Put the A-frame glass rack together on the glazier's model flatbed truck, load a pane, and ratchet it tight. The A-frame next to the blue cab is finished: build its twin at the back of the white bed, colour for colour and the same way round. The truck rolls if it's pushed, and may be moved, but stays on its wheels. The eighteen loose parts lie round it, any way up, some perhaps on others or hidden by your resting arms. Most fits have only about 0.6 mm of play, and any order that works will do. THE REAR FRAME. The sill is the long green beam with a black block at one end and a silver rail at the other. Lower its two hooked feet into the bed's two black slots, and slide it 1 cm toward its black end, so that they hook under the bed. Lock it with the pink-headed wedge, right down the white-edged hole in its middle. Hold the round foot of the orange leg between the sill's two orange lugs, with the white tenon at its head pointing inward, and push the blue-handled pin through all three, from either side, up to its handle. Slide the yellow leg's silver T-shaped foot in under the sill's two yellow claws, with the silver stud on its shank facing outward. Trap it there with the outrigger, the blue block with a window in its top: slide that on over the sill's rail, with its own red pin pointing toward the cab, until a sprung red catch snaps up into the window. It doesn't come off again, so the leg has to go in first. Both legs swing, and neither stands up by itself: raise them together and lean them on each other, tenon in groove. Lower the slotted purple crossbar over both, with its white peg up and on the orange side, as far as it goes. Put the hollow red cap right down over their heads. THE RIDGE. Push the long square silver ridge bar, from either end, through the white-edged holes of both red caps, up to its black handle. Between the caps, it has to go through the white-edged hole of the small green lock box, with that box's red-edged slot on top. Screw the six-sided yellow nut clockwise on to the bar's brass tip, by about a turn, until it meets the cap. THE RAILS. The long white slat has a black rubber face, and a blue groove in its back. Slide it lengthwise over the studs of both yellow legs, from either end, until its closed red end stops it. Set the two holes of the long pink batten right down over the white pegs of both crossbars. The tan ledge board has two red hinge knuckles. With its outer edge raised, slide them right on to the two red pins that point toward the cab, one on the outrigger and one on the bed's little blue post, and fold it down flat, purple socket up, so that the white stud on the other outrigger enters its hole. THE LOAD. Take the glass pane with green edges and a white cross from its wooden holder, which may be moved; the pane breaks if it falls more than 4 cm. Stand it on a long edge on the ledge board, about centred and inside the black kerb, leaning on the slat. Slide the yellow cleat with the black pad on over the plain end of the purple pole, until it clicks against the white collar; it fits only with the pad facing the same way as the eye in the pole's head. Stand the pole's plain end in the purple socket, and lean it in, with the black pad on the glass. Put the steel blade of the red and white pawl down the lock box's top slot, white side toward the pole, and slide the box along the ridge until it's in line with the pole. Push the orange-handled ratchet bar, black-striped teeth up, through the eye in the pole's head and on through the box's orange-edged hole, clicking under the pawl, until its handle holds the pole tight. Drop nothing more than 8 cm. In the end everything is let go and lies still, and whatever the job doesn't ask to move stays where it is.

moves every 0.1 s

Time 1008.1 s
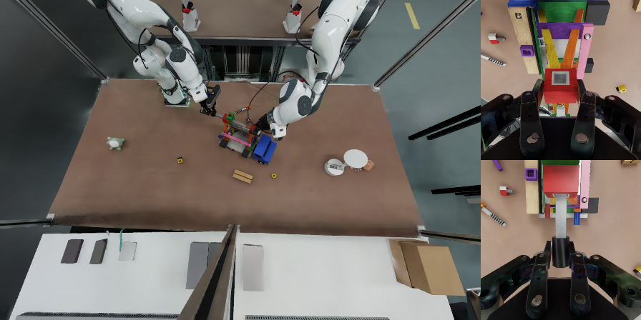C572 R458699388523597492458503409024e363595472 L517696360455587521456500410041e607601444

R509497495494500504490
R510497495495501502490
R510498494498501501490
R510498493500502500490
R512498493502502499490
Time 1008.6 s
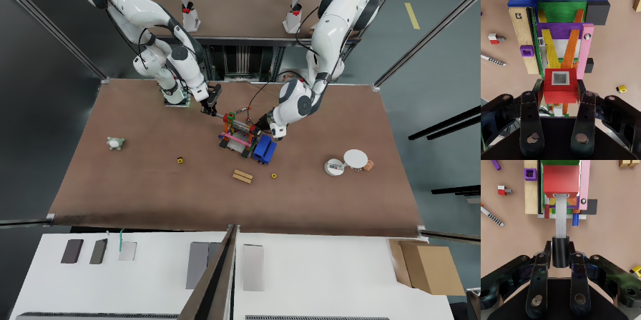C572 R459699388523597491458501409024e363595472 L517696360456587521456500410041e607601444

R514497492504502498490
R516497492504502499490
R518496491503501500490
R520496490500500502490
R521496489498499503490
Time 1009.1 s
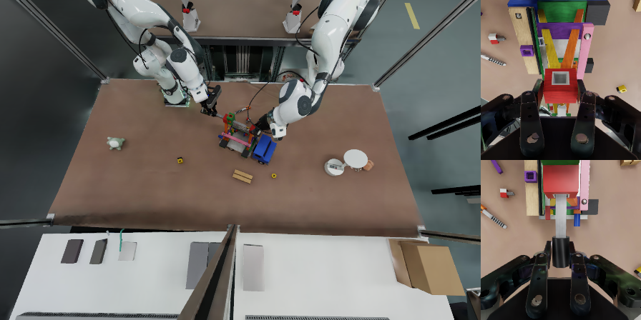C572 R459699388524597493457504410024e363595471 L517696360456587521456500410041e607601443

R521496489496499504490
R521496489494499504490
R522497488494499504490
R522497488495500503490
R522498487498501501490
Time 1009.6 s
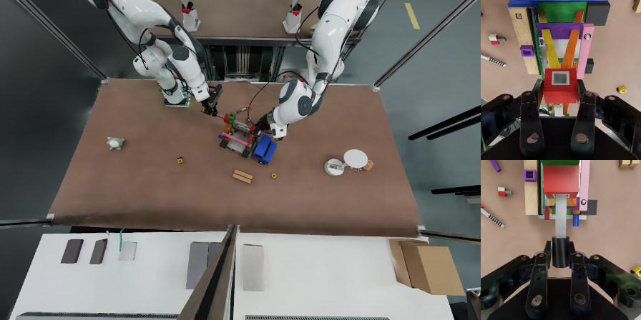C572 R460699388522597491458501409024e364595471 L517696360456587521456500410041e607601443

R523498487500501499490
R524498487502501499490
R525498487504502498490
R525498487504501499490
R525497487
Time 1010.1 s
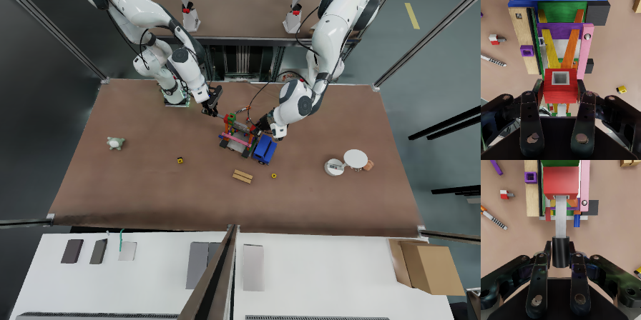C572 R461699387524597493456504410024e364595470 L517696360456587521456500410041e607601443

R525497487499499501490
R524498488497498503490
R525498487495498503490
R527498486492498504490
R529498486493499503490
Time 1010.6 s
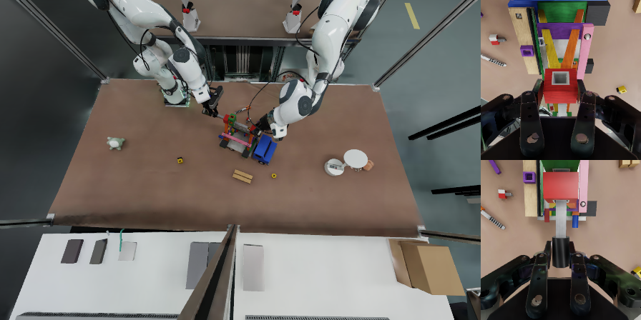C572 R461699386522597492457502410024e365595470 L517696360456587521456500410041e607601443

R532498486494500502490
R533498485497500499490 L498500501
R500500500500500500490 L498500501
L498500501
L498500501
L498500501
L498500501
L498500501
R502500499503500499490 L498500501
R503499499506500498490 L498500501
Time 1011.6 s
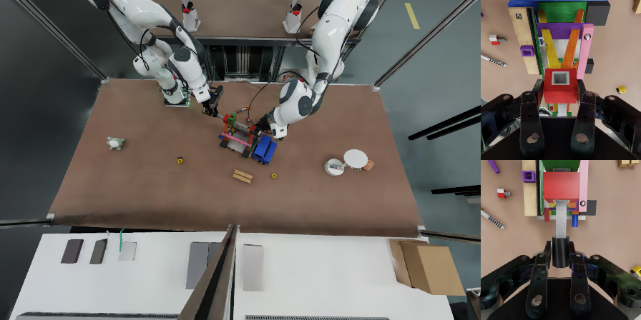C572 R461699387522597492457503410024e365595470 L517696360456587521456500410041e607601443

R504499498505499499490 L498500501
R506498497502499501490 L498500501
R507498496497499504490 L498500501
R508498496494499506490 L498500501
R509498494492499507490 L498500501
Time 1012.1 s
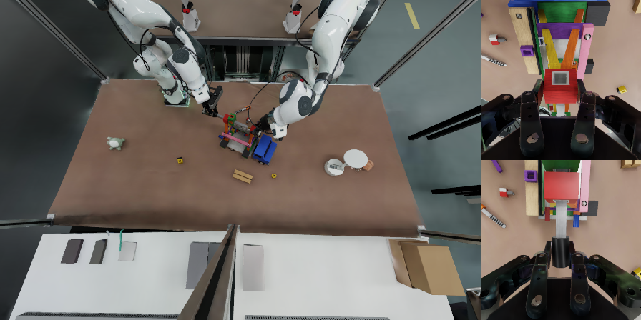C572 R461699387522597492459502409024e365595470 L517696360456587521456500410041e607601443

R510498494493500506490
R509498495498501504490
R508498495503501502490
R508498495506501501490
R508498495509501499490
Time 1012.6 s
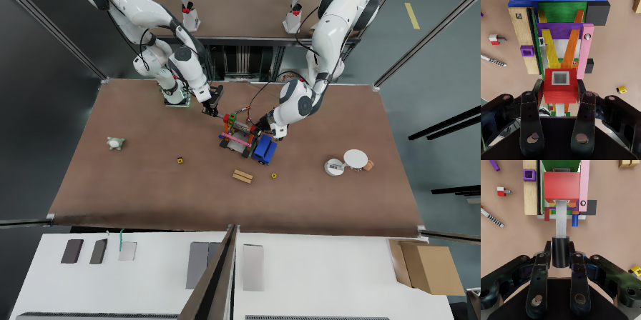C572 R461699387521597493458502409024e365595470 L517696360456587521456500410041e607601443

R509498494506500500490
R510498492503499502490
R511497493497499505490
R511497493494499507490
R511497492493499507490
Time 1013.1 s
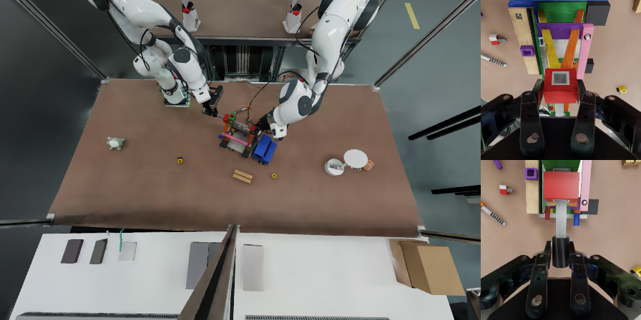C572 R460698387520598494459502409024e365595469 L517696360456587521456500410041e607601443

R511498493493501507490
R510498493498501504490
R510498494502501502490
R510498493503501502490
R510498493502501502490
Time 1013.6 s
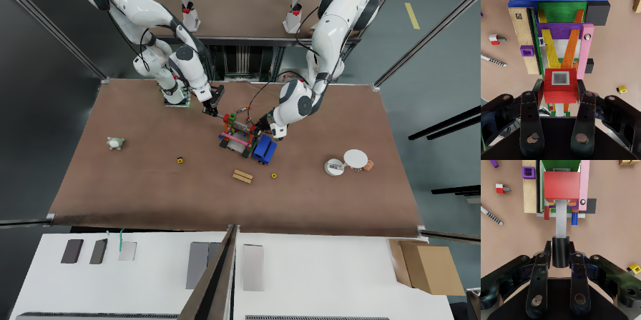C572 R460698387518598492459500409024e366595469 L517696360456587521456500410041e607601443

R510498493
R510498493
R510498493
R510499493
R510498493
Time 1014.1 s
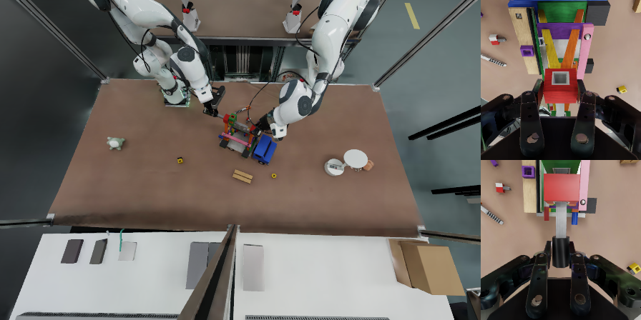C572 R461698386516598494459501409024e367595468 L517696360456587521456500410041e607601443

R508498495
R507498497
R505497498
R502498500
R500497501
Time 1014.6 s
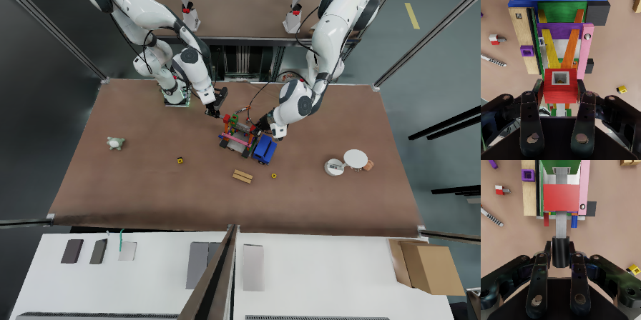C572 R464698385516599494459501409024e370595466 L517696360456587521456500410041e607601443

R498498501
R498498501
R497498501
R497498501
R496498501
R496498501
R496498501
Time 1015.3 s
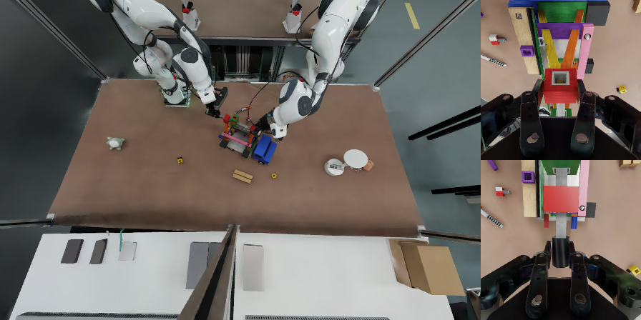C572 R464698385516598493458501409024e370595466 L517696360456587521456500410041e607601443

R496498502
R496498502
R496498502
R497498502
R498499501
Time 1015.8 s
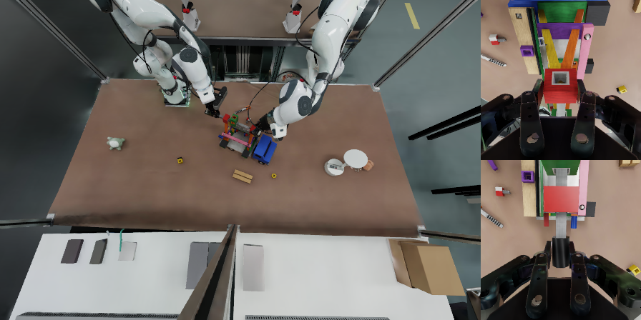C572 R463698385517598493458501409024e369595467 L517696360456587521456500410041e607601443

R498499501
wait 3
R500499499503499499490
R501499499506499497490
R502499498505499498490
R502498497503498500490
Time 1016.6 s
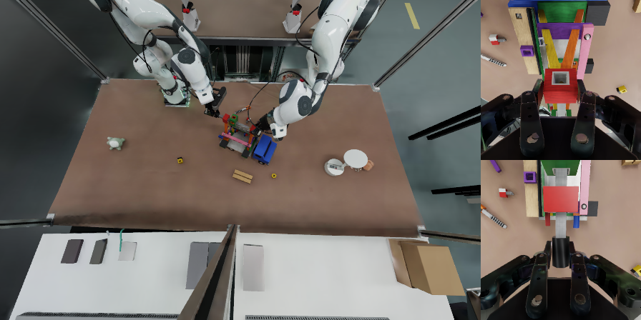C572 R463698386518598495457504410024e369595467 L517696360456587521456500410041e607601443

R504498497498498503490
R505498496495499505490
R506498496494499505490
R507498496494500505490
R508499495498500502490
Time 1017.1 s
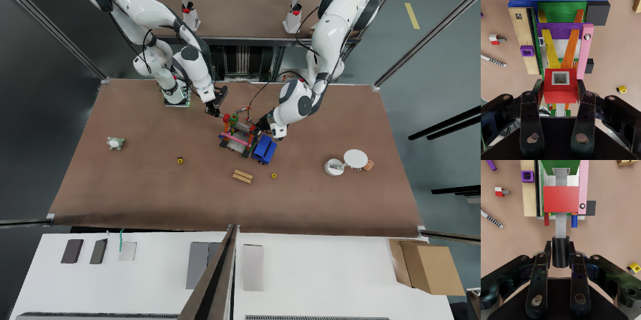C572 R464698386515598492456499410024e369595467 L517696360456587521456500410041e607601443

R508499493502499499490
R509500492505499498490
R510500491507498496490
R511500490505497498490
R512499488502496500490
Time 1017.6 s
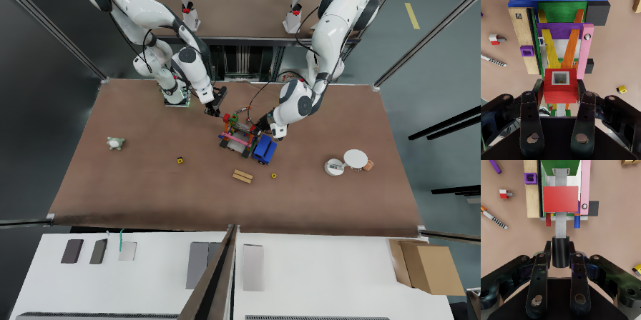C572 R464698386518598495456504410024e369595467 L517696360456587521456500410041e607601443

R513499489498497503490
R515499488495497505490
R516499488494497505490
R518499488494498505490
R520499487498499502490
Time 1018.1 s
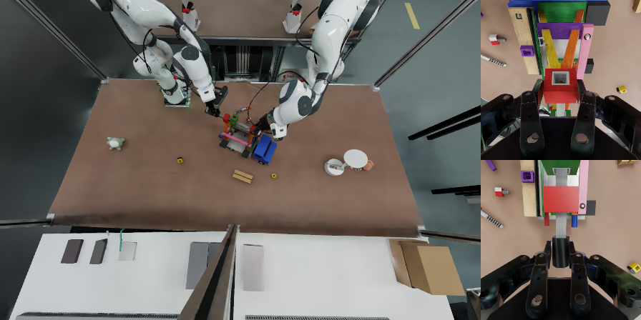C572 R464698386515599492456499410024e369595467 L517696360456587521456500410041e607601443

R521499487502499500490
R522499486505499498490
R522500486507499496490
R521500485505498497490
R521500484502497498490
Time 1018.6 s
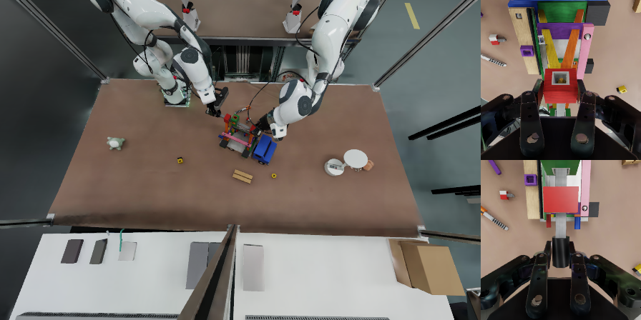C572 R465698386517598496455504411024e370595466 L517696360456587521456500410041e607601443

R522500484497497501490
R523499484494497503490
R525499483493497504490
R527499484493498503490
R528499483497498501490
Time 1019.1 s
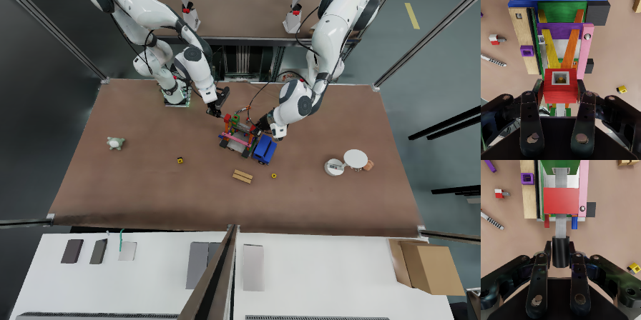C572 R466698385514599492456500410024e371595466 L517696360456587521456500410041e607601443

R529499483501498498490
R530499482501498498490
R530499482501498498490
R500500500500500500490
R500500500
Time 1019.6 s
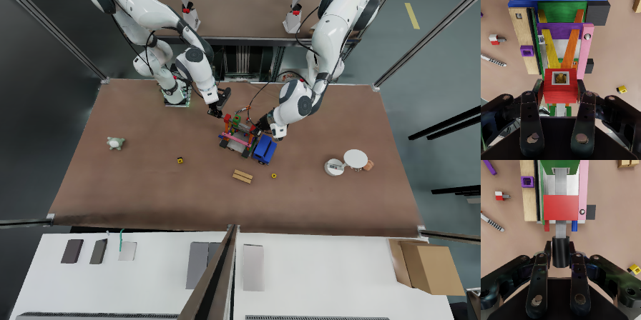C572 R467698384514599493456500410024e372595465 L517696360456587521456500410041e607601443

hold
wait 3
R501501498502499498490
R501502497503498495490
R502502497505499494490
R504502497506500493490
